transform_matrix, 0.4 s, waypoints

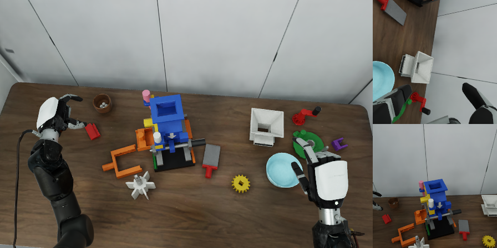R 404 -315 250, 74 38 -55, 54 15 83, 70, tips -13 111 183, -9 201 178, -16 123 108, -30 128 112, -51 130 118. L 539 318 142, 38 -61 -69, 92 30 23, 71, tips 53 116 170, 49 206 163, 39 129 100, 54 131 101, 76 130 103. Camera 102 -56 1005, 44 4 -90, 8 -100 0
right matrix: -0.400 0.535 0.744 0.404 0.912 0.153 0.380 -0.315 0.089 0.831 -0.549 0.250; gripper: 0.070; thumb: -0.013 0.111 0.183; index: -0.009 0.201 0.178; middle: -0.016 0.123 0.108; ring: -0.030 0.128 0.112; little: -0.051 0.130 0.118
left matrix: -0.067 0.924 0.376 0.539 0.729 0.303 -0.614 0.318 -0.681 0.233 -0.694 0.142; gripper: 0.071; thumb: 0.053 0.116 0.170; index: 0.049 0.206 0.163; middle: 0.039 0.129 0.100; ring: 0.054 0.131 0.101; little: 0.076 0.130 0.103

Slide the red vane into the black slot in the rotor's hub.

right matrix: -0.400 0.535 0.744 0.404 0.912 0.153 0.380 -0.315 0.090 0.831 -0.549 0.250; gripper: 0.076; index: -0.009 0.200 0.178
left matrix: -0.403 0.822 0.402 0.513 0.547 0.569 -0.614 0.346 -0.733 -0.027 -0.679 0.042; gripper: 0.078
